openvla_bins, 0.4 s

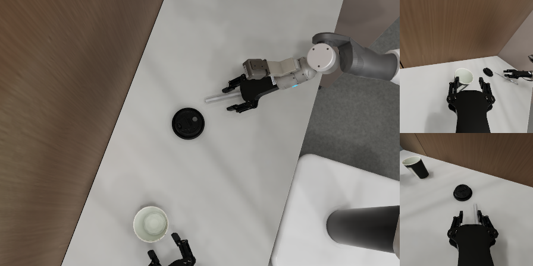R 78 -90 1044, -81 30 50, -23 -95 21, 44. L -80 254 888, -52 -77 37, 77 -61 -18, 62. Camera 1058, 0 -20 -98

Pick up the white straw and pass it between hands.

154 112 134 132 143 125 112 136 104 103 152 144 116 193
